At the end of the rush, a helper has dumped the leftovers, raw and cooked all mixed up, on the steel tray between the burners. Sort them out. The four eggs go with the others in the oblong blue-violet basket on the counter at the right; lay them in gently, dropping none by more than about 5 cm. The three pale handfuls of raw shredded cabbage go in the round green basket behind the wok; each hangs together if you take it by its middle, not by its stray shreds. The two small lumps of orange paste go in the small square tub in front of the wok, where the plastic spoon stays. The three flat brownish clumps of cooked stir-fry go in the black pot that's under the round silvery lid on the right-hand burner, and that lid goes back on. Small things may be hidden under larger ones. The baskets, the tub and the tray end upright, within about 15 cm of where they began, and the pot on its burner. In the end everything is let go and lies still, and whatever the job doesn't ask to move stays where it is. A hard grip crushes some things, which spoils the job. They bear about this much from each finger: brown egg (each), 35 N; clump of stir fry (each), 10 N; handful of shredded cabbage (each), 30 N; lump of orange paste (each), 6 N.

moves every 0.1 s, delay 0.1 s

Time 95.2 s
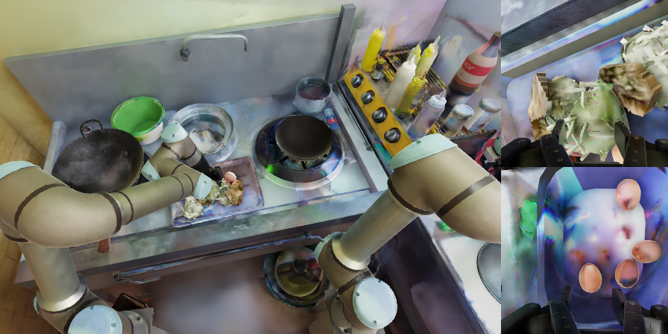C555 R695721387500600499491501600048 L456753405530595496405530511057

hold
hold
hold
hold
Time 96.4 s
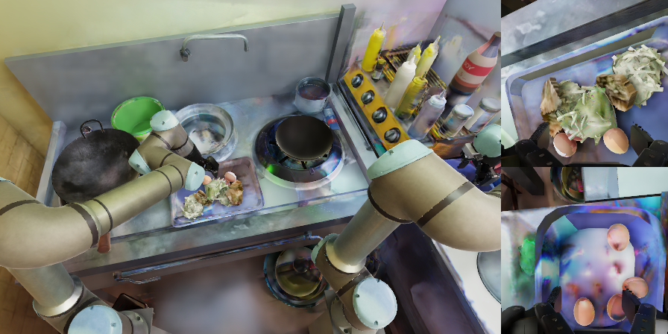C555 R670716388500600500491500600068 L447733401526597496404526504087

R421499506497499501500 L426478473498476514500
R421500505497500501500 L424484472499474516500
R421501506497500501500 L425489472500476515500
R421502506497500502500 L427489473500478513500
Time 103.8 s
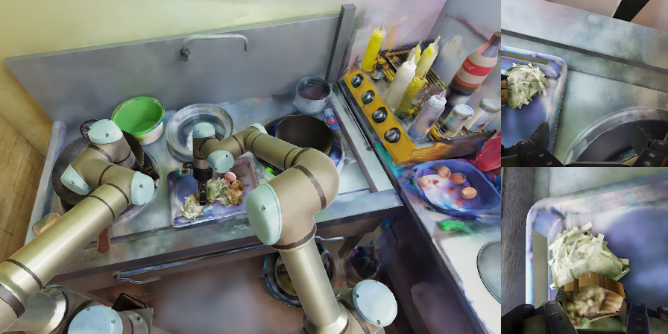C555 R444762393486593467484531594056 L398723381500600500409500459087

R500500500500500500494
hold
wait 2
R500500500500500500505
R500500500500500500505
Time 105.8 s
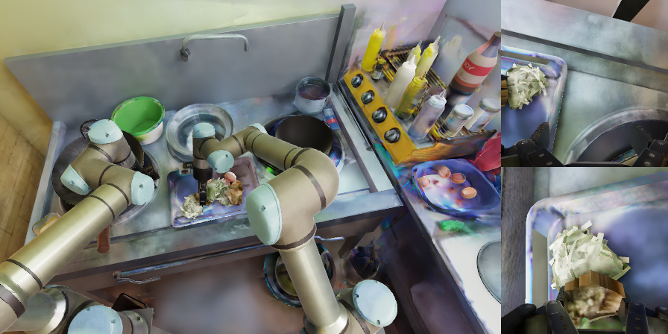C555 R444762393486593467484531594054 L398723381500600500409500459087

R500500500500500500494
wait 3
R500495500
R500490500
R500490500
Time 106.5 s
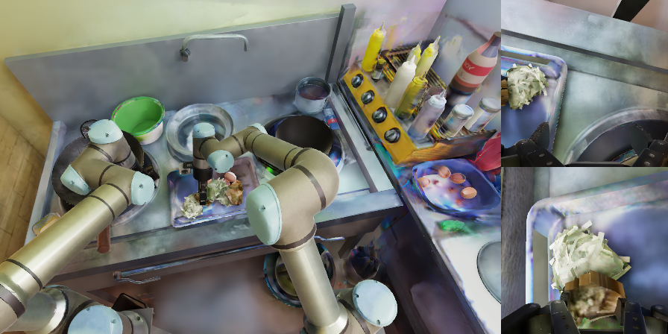C555 R444762393486593466484531594048 L398723381500600500409500459087

R499493501
R499498501
R499498501
hold
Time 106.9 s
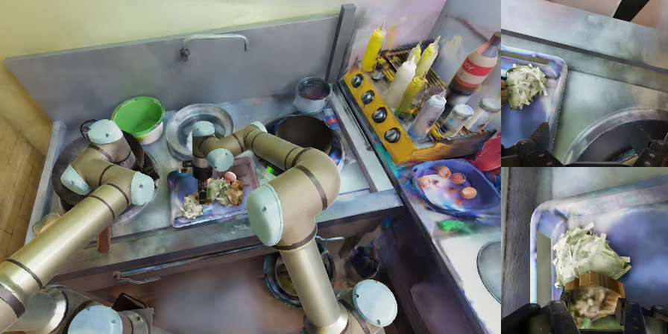C555 R444760393486593467484531594048 L398723381500600500409500459087

hold
hold
hold
hold
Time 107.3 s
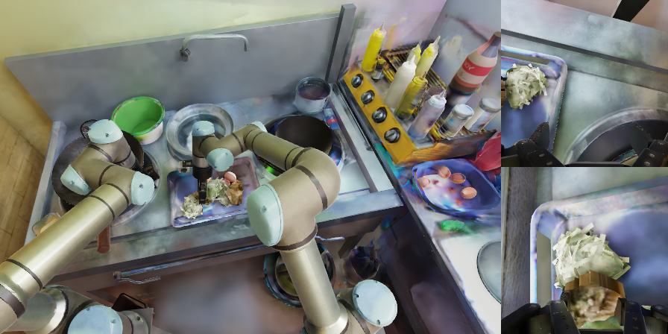C555 R444760393486593467484531594048 L398723381500600500409500459087

R497496500
R494493500
R489488501
R487487501
R485480501
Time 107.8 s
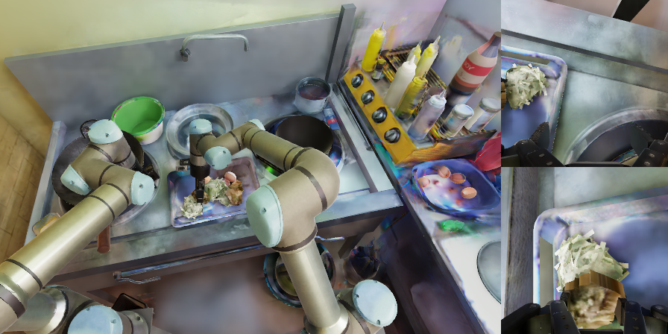C555 R440756393486593467484531594048 L398723381500600500409500459087

R485475501
R490460502
R495448504
R508444507502498500500 L505500502
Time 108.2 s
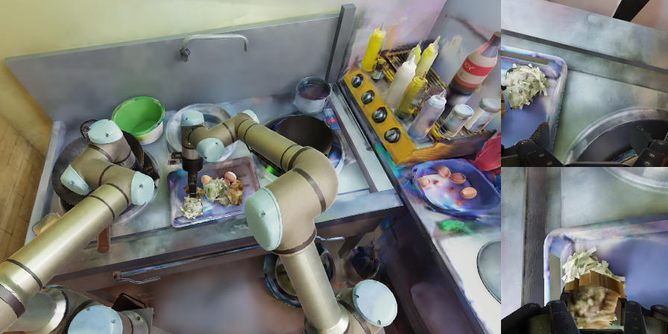C555 R436743394486593467484531594048 L398723381500600500409500459087

R517449511503496501500 L511501504
R536461520505492501500 L526501510
R548468528506490502500 L537501515
R561480536509486502500 L554501522
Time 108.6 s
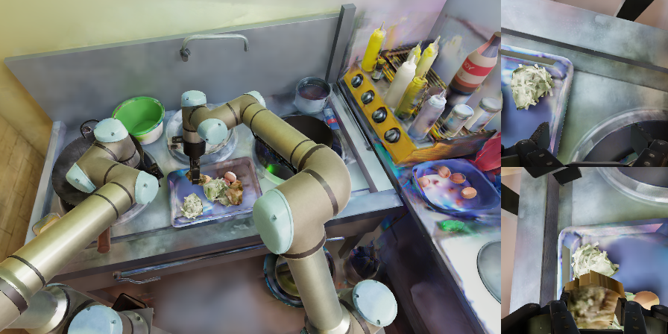C555 R446727401487595471476525594048 L406723384500600500409500459087

R565488537510483502500 L563503525500499500500
R567496539512479502500 L572508528
R567499539512478501500 L573513528500498500500
R567501539513476500500 L571522527
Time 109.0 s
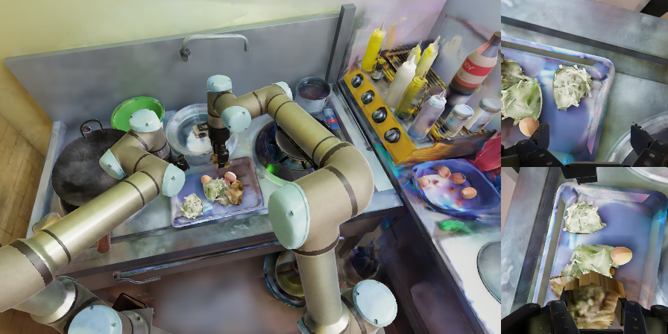C555 R470723415490598482453512588048 L429726394500600500409500458087

R567501539514475499500 L567528525500498500500
R567501539514473499500 L553531520
R567502539514472498500 L542530516
R567501539513472496500 L525523510
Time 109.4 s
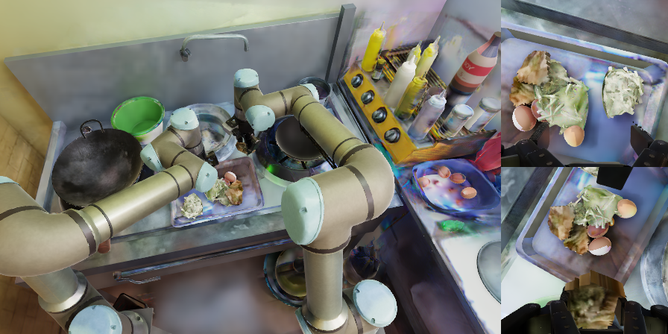C555 R493723430494600497427498568048 L449736402500600500410500456087

R567502539513473495500 L518516507
R567501539512474495500 L508507503
R567502539511475495500 L504503501
R567503538510477494500
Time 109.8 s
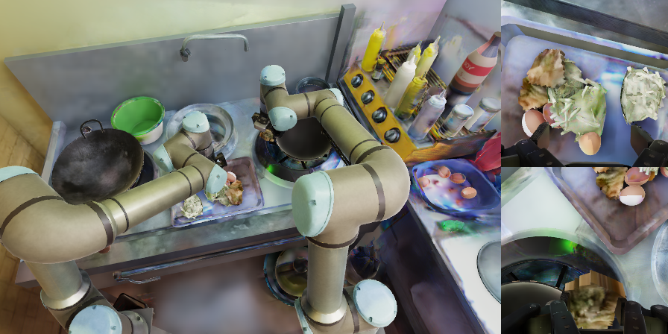C555 R517723445499599512408494539048 L453740404500600500410500457087

R567505538509480493500
R564515536508483494500
R561526535506486495500
R549544528504490496500
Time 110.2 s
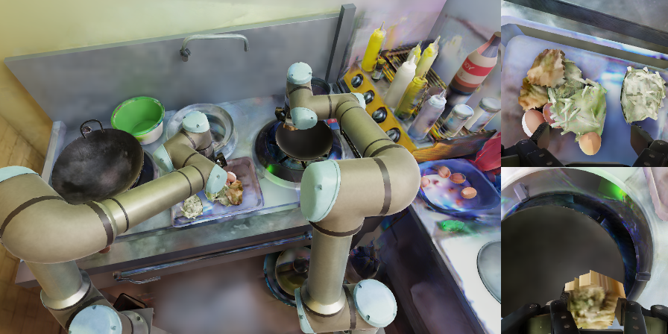C555 R540727459502597523401498517048 L453740404500600500410500457087

R539555522502493497500
R523565511501496498500
R514566506
R504557501
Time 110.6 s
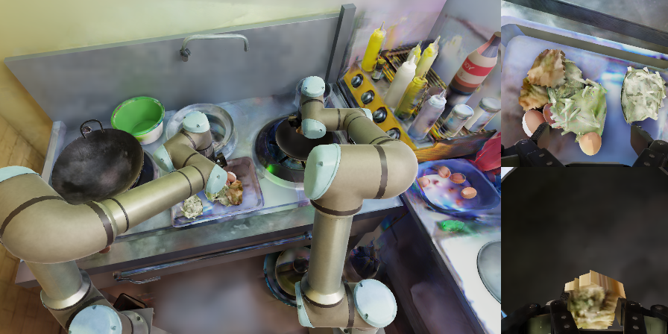C555 R550747466503596526401500510048 L453740404500600500410500457087

R502547500
R500531499
R500523498
R500512499
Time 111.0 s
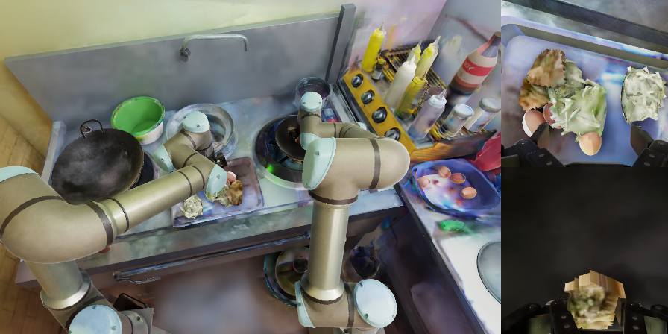C555 R550759466503596526401500510048 L453740404500600500410500457087

R500507498
R500504499
R500503499
R500503499
R500503499
R500503499
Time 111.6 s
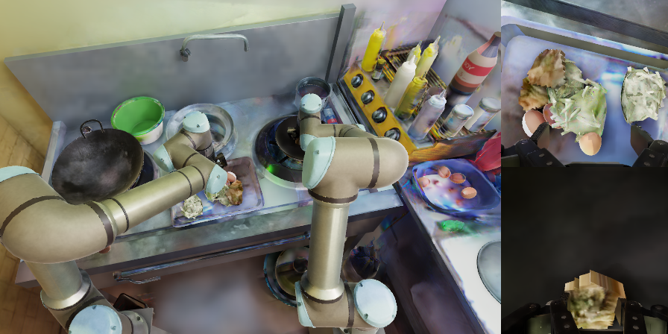C555 R550760466503597526401500510048 L453740404500600500410500457087

R500502499
hold
hold
hold
R500500500500500500512 L497501498
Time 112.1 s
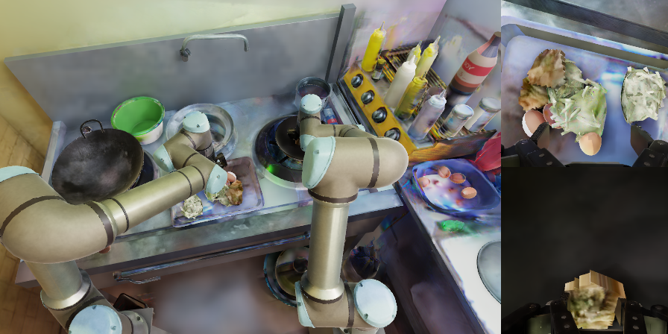C555 R550761466503597526401500510048 L453740404500600500410500457087

R500500500500500500512 L494502495
R500500500500500500511 L486504488
L479505483
R500494500 L470507475
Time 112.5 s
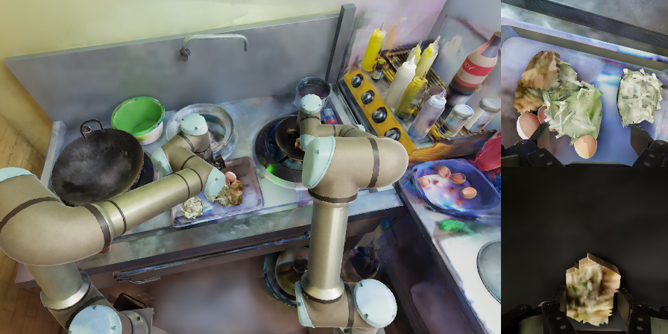C555 R550761466503597526401500510060 L450741401500600500410500457087

R500489500 L465508472
R500472500 L467507473
R501459502 L471506477
R501441502 L481504484
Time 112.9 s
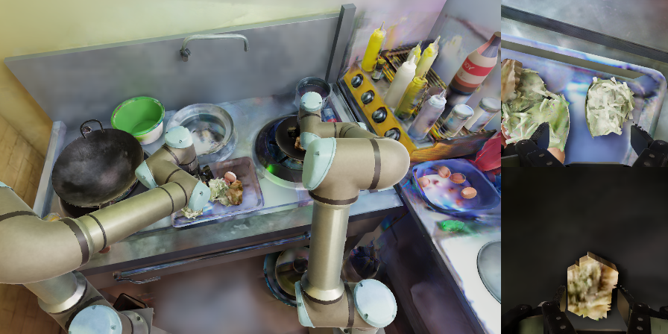C555 R550754465503597525401500510060 L439744391500600500410500457087

R500434501 L486503489
R500435501 L494501496
R500444501 L496501498
R500462501
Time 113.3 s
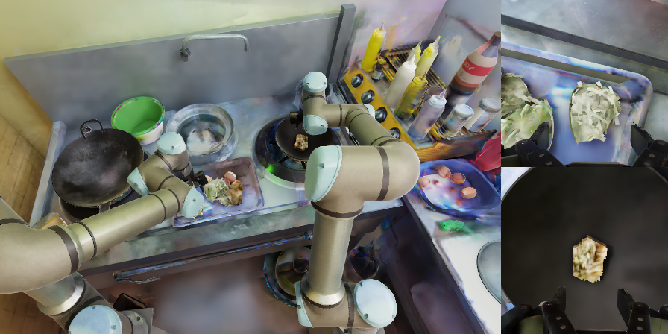C555 R550733466503597525401500510060 L436745388500600500410500457087

R500473501
R500487501
R500492501
R500497500
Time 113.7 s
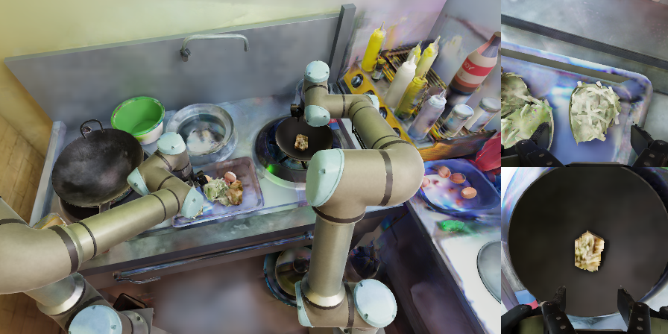C555 R551727466503597525401500510060 L436745388500600500410500457087

R500497500
R500497500
R500497500
R500498500
hold
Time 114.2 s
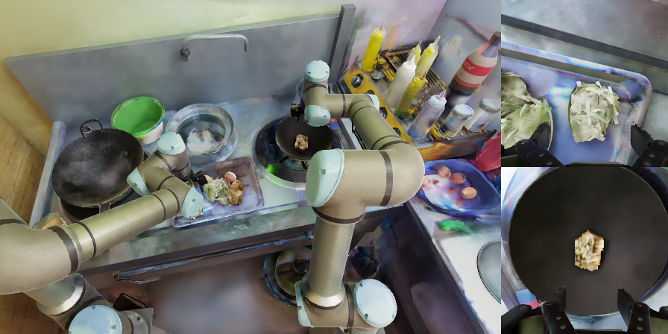C555 R550726466503597526401500510060 L436745388500600500410500457087

hold
hold
L500503500499499501481
L500507500499499502481
L500519499495497510481
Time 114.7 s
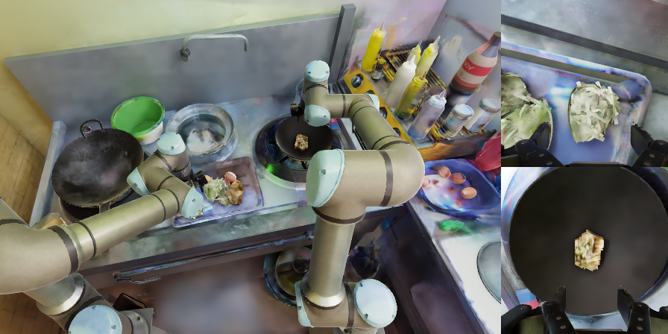C555 R550726466503597526401500510060 L435746388499600499410499456072

L500527499492497517500
L501535499492497516500
L501538500496498510500
L501533500499499503500
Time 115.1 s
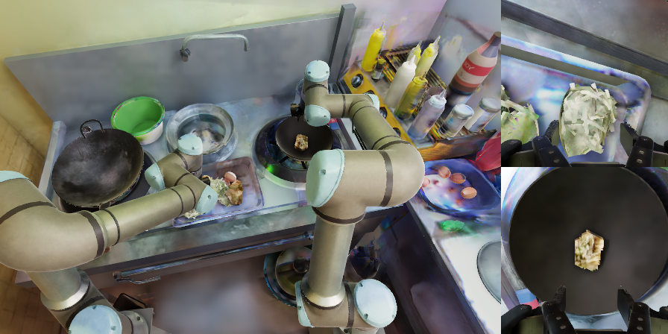C555 R550726466503597526401500510060 L435757388483598490414480454069

L501527499
L501518499
L500514499
L500507500
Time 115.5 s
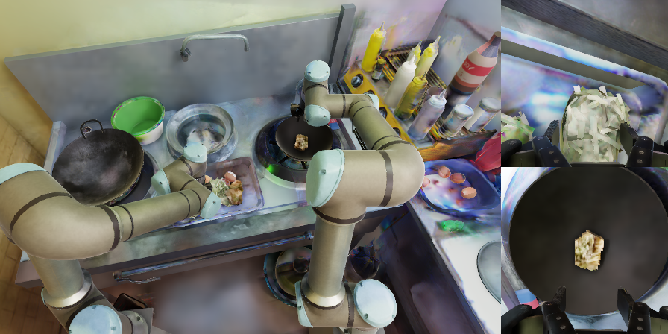C555 R550726466503597526401500510060 L436765388482598490414480453069

L500504500
hold
hold
hold
L501500500499500500484
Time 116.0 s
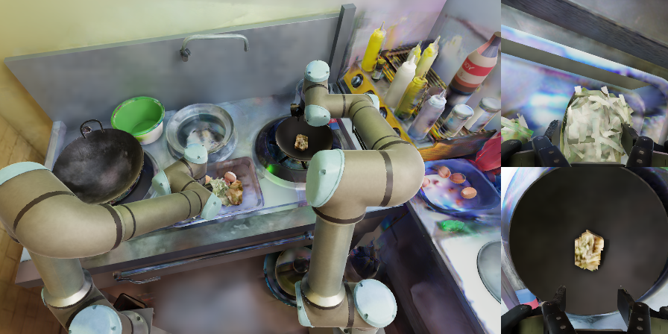C555 R550726466503597526401500510060 L436765388482598490414479454069

L501500500500500500484
L501500500500500500485
hold
hold
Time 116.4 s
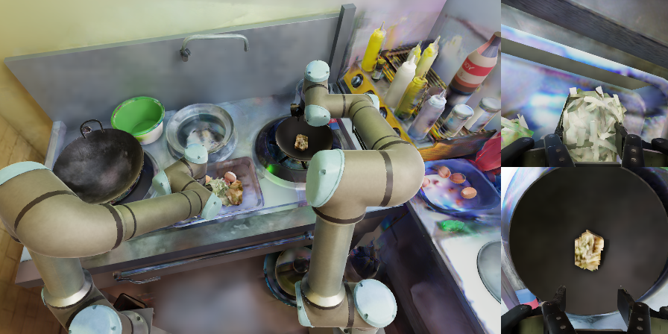C555 R550726466503597526401500510060 L436766388482598490414479454053

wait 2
L500499500500500500495
L500499501500500500495
L500499501500500500495
hold
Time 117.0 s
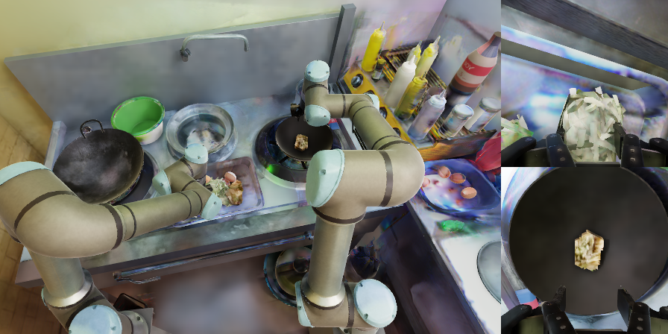C555 R550726466503597526401500510060 L436765388482598490414479454049

hold
hold
L500496500
L500491500
L500479500
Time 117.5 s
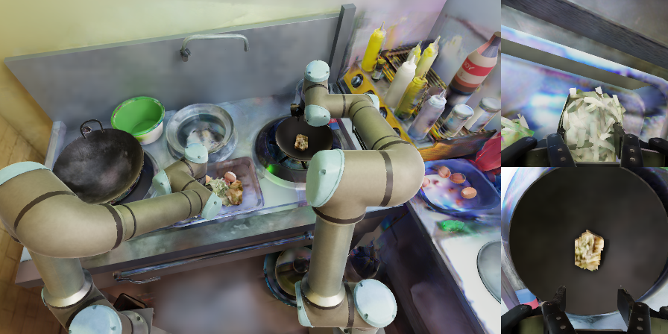C555 R550726466503597526401500510060 L436764388482598490414479454049

L500470500
L500472501
L500480501
L500491501
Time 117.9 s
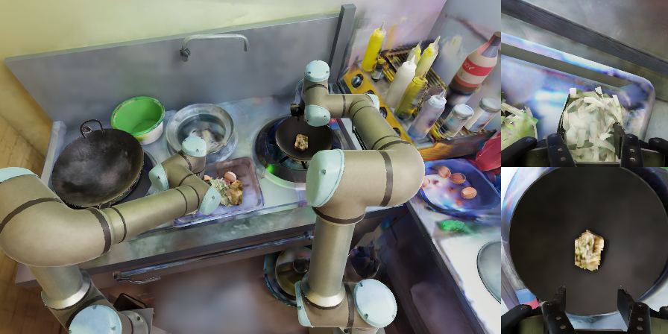C555 R550726466503597526401500510060 L436755388482598490414479454049

L500495500
hold
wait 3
R495500498500500500492 L500494500
R491500495500500500492 L500489500
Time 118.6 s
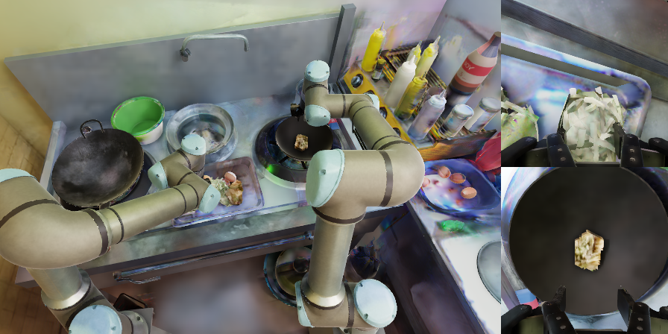C555 R550726466503597526401500510059 L436754388482598490414479454049

R477500488499502501493 L501473501
R468501482498503501500 L501463501
R452501473495509501500 L498445506501501500500
R444502468493513501500 L494437510501502499500
